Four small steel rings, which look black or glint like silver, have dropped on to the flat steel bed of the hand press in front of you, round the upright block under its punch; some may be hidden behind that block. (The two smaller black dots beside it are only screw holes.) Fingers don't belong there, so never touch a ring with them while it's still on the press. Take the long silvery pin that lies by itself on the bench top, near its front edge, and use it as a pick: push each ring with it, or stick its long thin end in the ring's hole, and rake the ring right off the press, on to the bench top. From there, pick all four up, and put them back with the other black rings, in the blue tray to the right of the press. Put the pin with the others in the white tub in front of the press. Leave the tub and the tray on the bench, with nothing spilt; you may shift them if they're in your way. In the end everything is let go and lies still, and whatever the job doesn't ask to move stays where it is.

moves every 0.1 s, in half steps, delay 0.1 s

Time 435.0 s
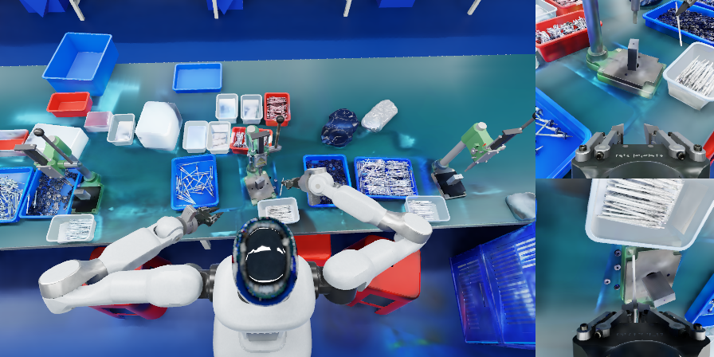C561 R520815408458582539410470467006e624748326 L451820377552567553572499431027e355726279

R505496481475524503494e495480519
R506500479473526502494e496478520
R507504481473524502494
R506506479473524502494
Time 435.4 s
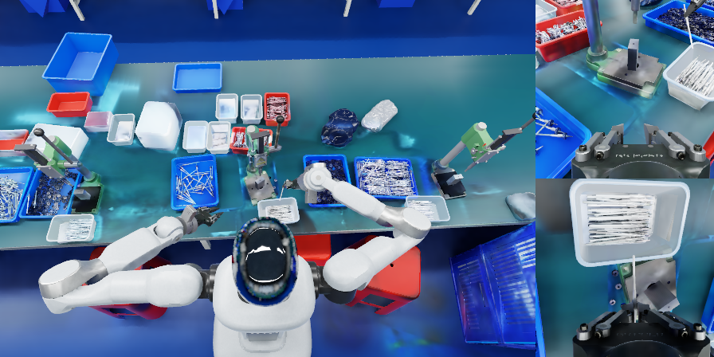C561 R521814403462588529408463490006e623746330 L451820377552567553572499431027e355726279

R509508482473526502494
R505506481473524502494
R507508483473524502494
R504508484475526503494
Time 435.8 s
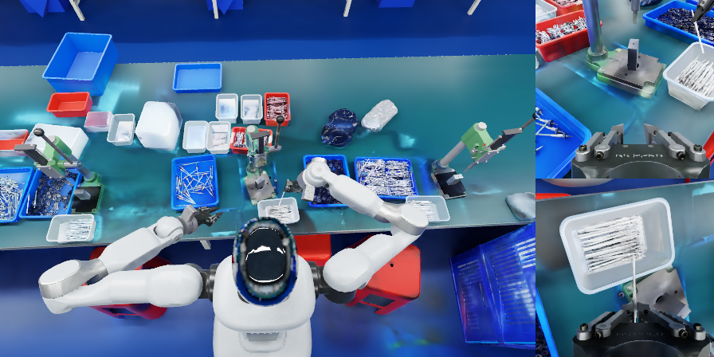C561 R522816398464592516409462515006e621746333 L451820377552567553572499431027e355726279

R506512485473526502494
R504512484473524502494
R503514488473526502494
R501516486473526502494
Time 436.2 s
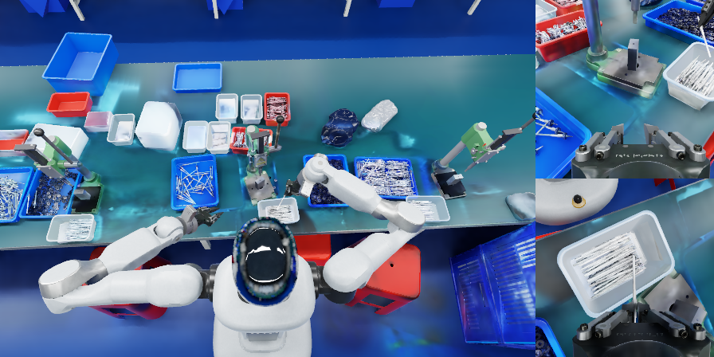C561 R522818394465593504414466539006e619747335 L451820377552567553572499431027e355726279

R501520486473526502494
R500524485471526503494e493496512
R498530482471526503494e490494513
R502528490472526500494
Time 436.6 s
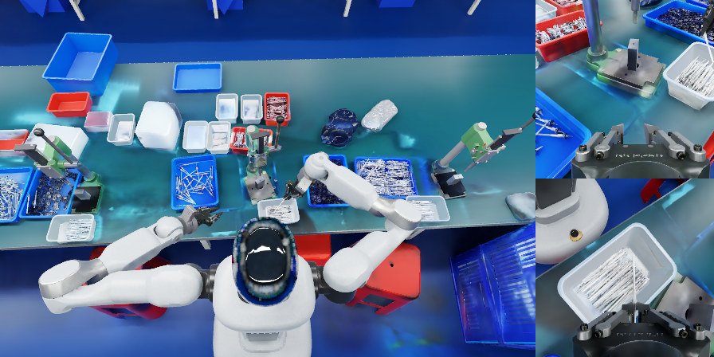C561 R522822390462592492424474560006e617747337 L451820377552567553572499431027e355726279

R500528489471526502494
R499530487471524502494
R500538483471526502494
R498540482471526503494e493504506
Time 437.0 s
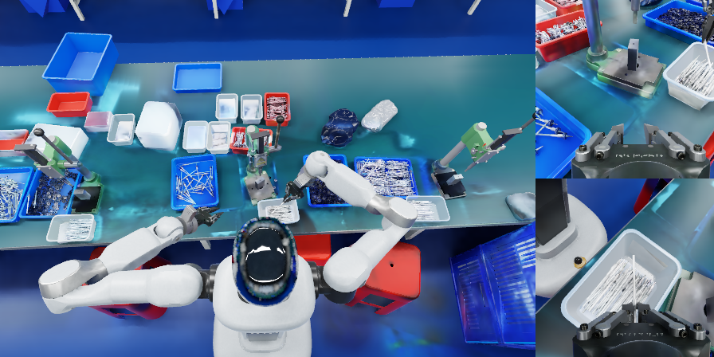C561 R521826388458589481437486576006e615749339 L451820377552567553572499431027e355726279

R501546486475522503494e493502506
R507548494483516500494
R501538496487512499494
R501530492490508498494
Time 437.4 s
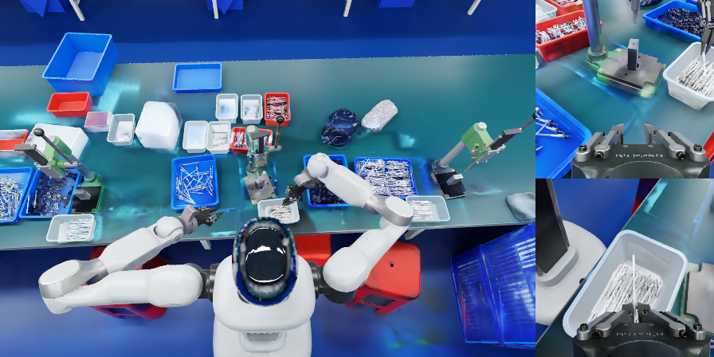C561 R520833386454585475447496585006e614750340 L451820377552567553572499431027e355726279

R502524494494504500494
R502526494e498494506
R502526494496504500494e498492506
R503520497
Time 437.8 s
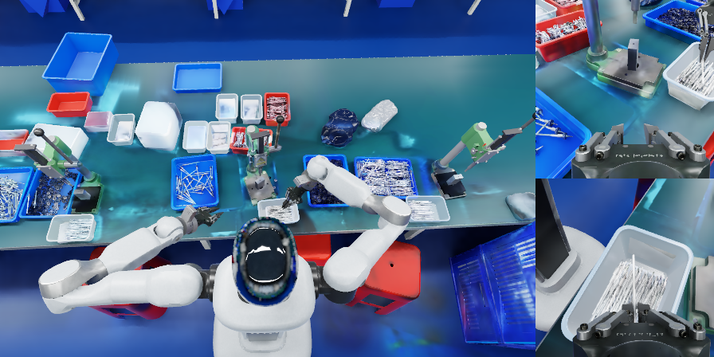C561 R520838385453584473449499586006e613751341 L451820377552567553572499431027e355726279

R501514503
R500516500498502499494
R503518499
R501518496
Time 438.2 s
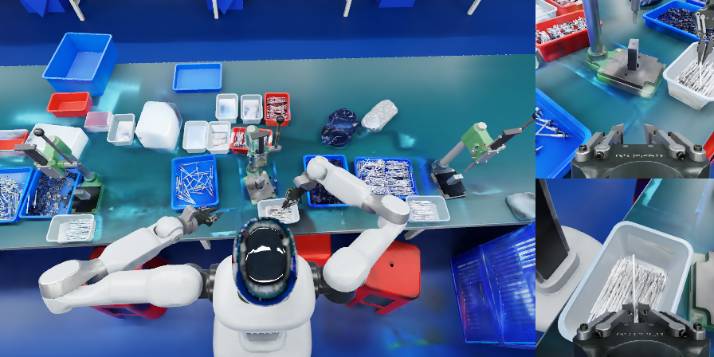C561 R520839386453584473450499587006e613751342 L451820377552567553572499431027e355726279

R502514494
R500510494e499494504
R502508494e500492504
R503504499
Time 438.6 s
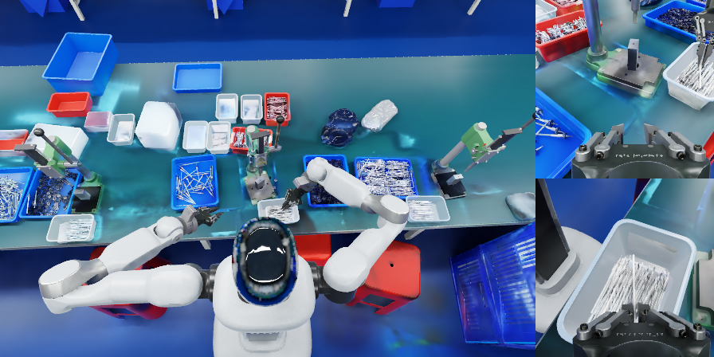C561 R520841385453584473450500587006e612750342 L451820377552567553572499431027e355726279

R503504499
R503504499
R503504499
R503504499
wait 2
R503502499498500499514
R503502499498500499511
R503502499498500499509
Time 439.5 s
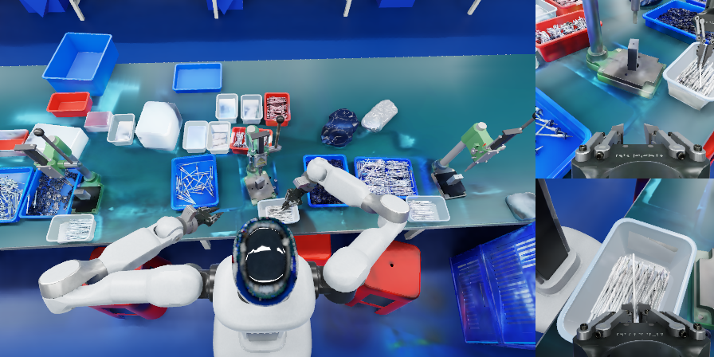C561 R521841385453584473450500587015e612750342 L451820377552567553572499431027e355726279

R497498501
R496498500
R497498501
R498498499
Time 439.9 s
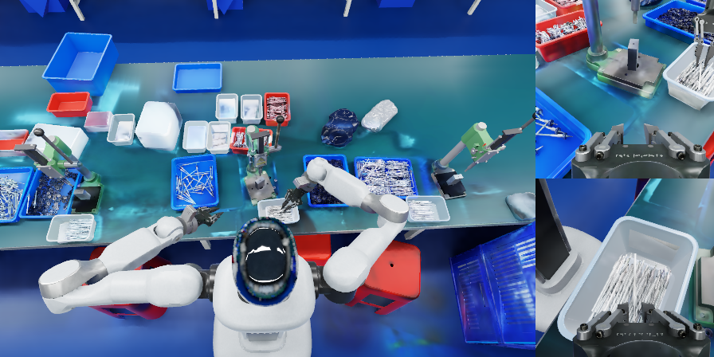C561 R521842385453584472450501587017e612749342 L451820377552567553572499431027e355726279

R499456502
R499416502
R502432539504506500505
R507472565504508500505
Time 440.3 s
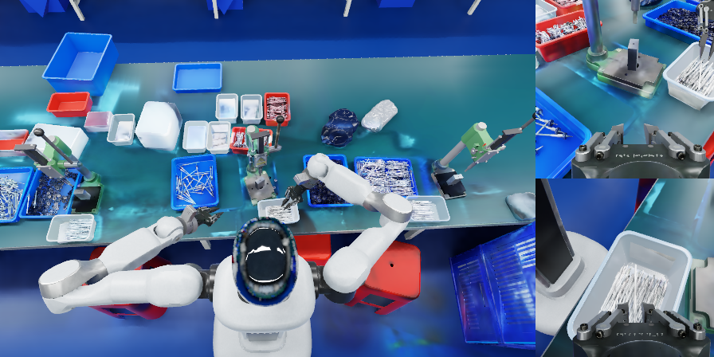C561 R520831387452584473451500587018e612747343 L451820377552567553572499431027e355726279

R508494561501508498500
R507498565501510496500
R506504571501510496500
R506506571503510497500
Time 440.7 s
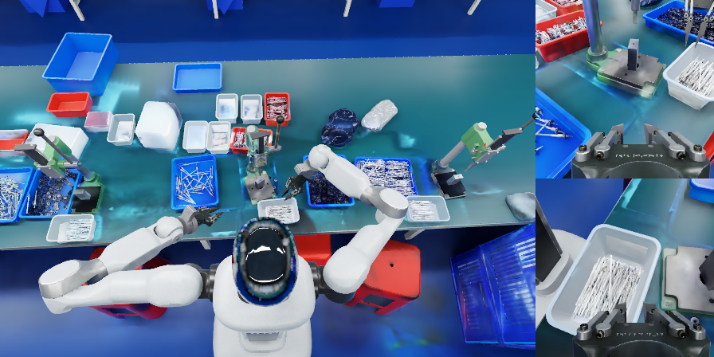C561 R522831400453585476456501590021e608746348 L451820377552567553572499431027e355726279

R503516570503512497500
R498524566501512496500e464494531
R497526557501510498500e462494530
R504516534
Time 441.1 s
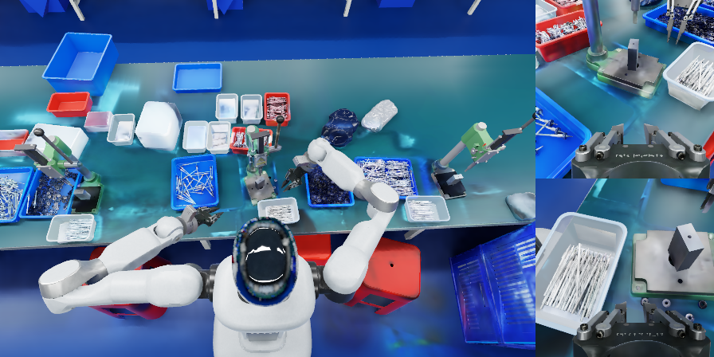C561 R521835412452586480463501593021e602746352 L451820377552567553572499431027e355726279

R499522513
R490528505503502499500
R488532497501504498500
R492530493
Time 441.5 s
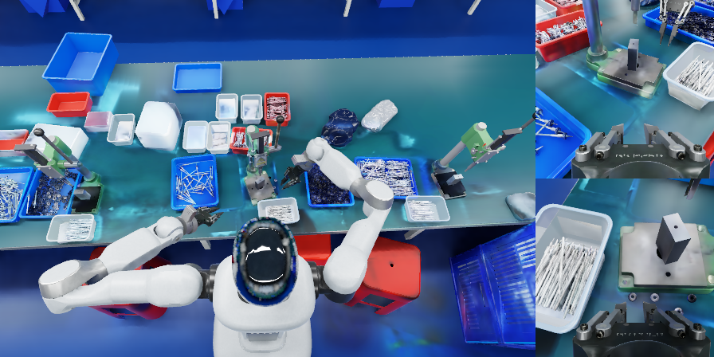C561 R520839415452586483465500594021e599747354 L451820377552567553572499431027e355726279

R493524495
R495522496
R497520497
R497518497e496496505
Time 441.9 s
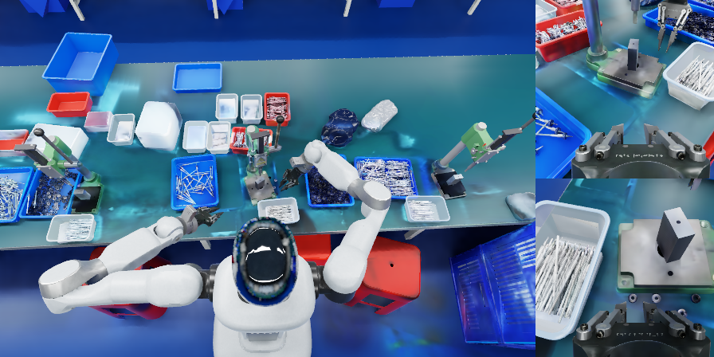C561 R519842414452586483466500594021e598749355 L451820377552567553572499431027e355726279

R497518497501502498500e496494505
R499514502
R497506501
hold
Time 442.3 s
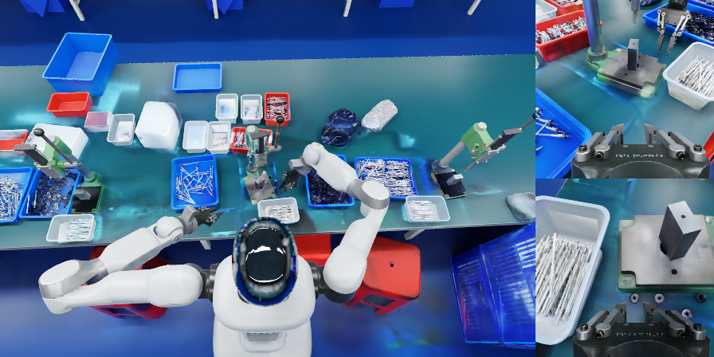C561 R518845413453586483466500594021e598749355 L451820377552567553572499431027e355726279

hold
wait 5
R491516496
R481532495
R481534488
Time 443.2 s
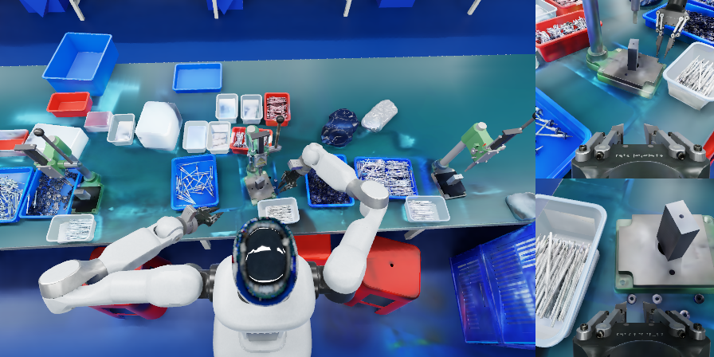C561 R516848414453587484466499594021e597749355 L451820377552567553572499431027e355726279

R489528489
R497516497
R500510496
R501504498497500501479
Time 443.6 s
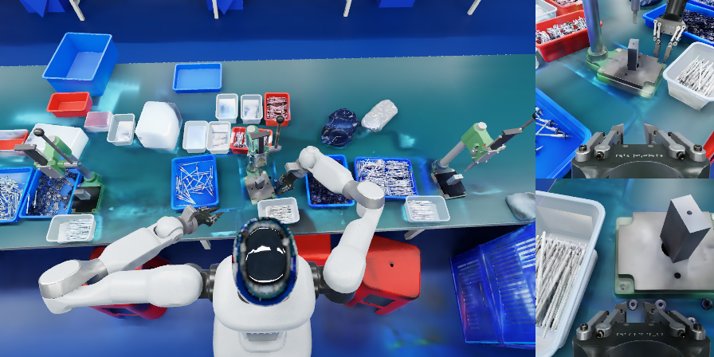C561 R514851413453587484467500594021e595751356 L451820377552567553572499431027e355726279

R501504496497500501479
R501504496500500500487
R500504496500500500487
R501502496498502499487
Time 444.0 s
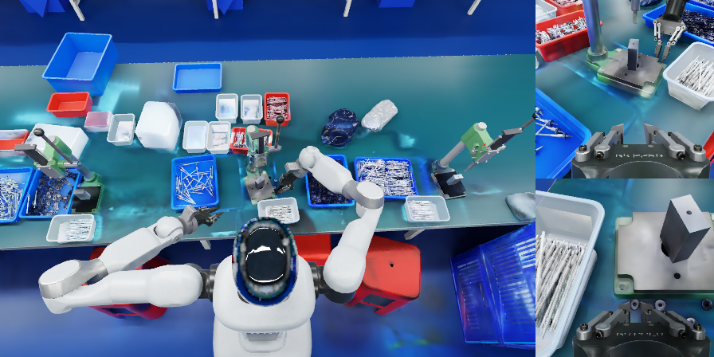C561 R514851413453587483466500594013e595751356 L451820377552567553572499431027e355726279

R507488498
R509472499
R507460505
R505452510
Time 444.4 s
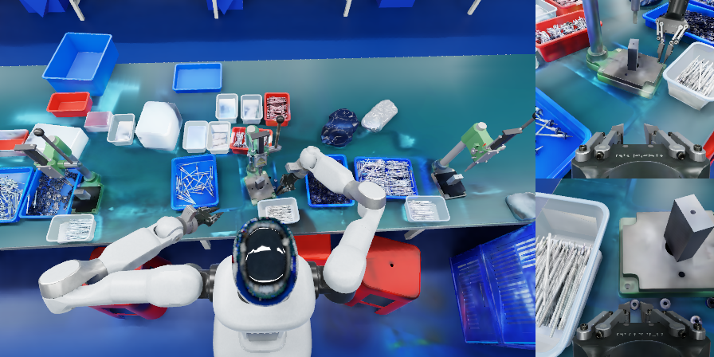C561 R516848412453587482467501594013e596750355 L451820377552567553572499431027e355726279

R503468510
R502484507
R499492504
R499492504
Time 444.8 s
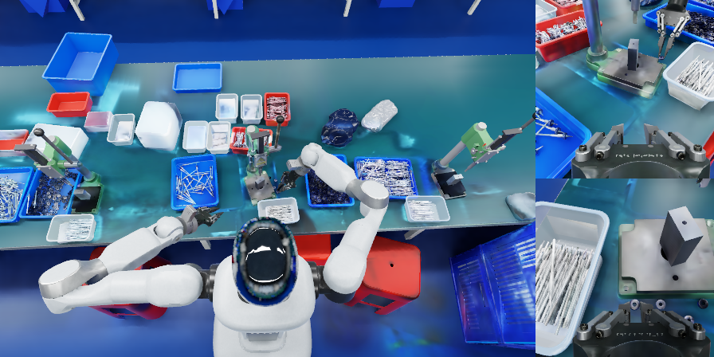C561 R516845412453587483467501594013e597748355 L451820377552567553572499431027e355726279

R500492504
R500492506
R500494504
R499496502
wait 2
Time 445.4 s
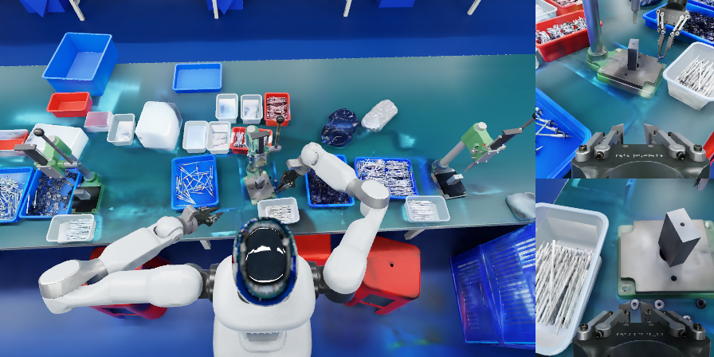C561 R516844413453587483467501594013e598748355 L451820377552567553572499431027e355726279

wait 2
R525486508
R550470515
R556468522
R558476523
R563484521
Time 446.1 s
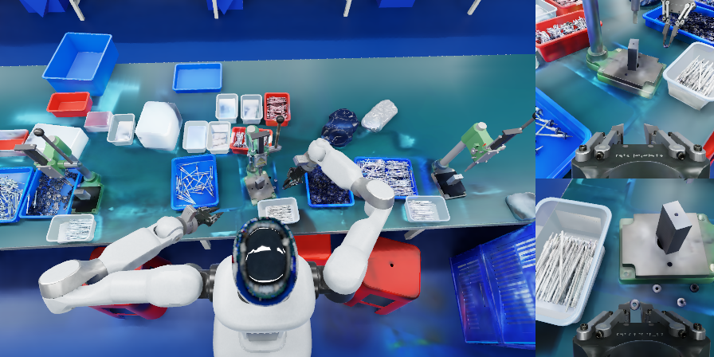C561 R525838415453586482466501594013e601745354 L451820377552567553572499431027e355726279

R562488522
R564494523
R567498522
R567502522
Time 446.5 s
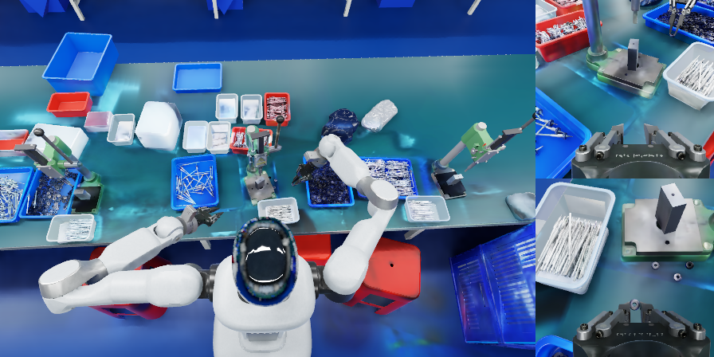C561 R538837419453586482466501594013e603744353 L451820377552567553572499431027e355726279

R564502523
R566500524
R562500522
R558502521e489488511
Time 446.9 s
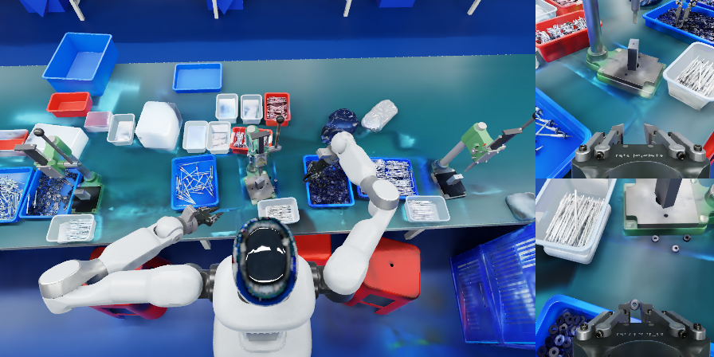C561 R552837423453587483467501594013e603743353 L451820377552567553572499431027e355726279

R553504519e486490514
R554508517
R540506514
R525514508
